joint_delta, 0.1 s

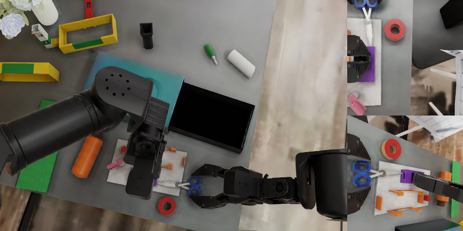R joints -51 -61 84 -136 -54 36 0, 290 11 18, 16 69 -71, 98 -22 0, 48. L joints 81 147 63 -93 -4 -48 -70, 331 131 46, -19 6 -98, 32 95 -1, 8. Camera 197 81 901, 31 -4 -95, -12 -99 0

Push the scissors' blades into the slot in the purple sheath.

R497495499495499500503486 L500500500500500500500492
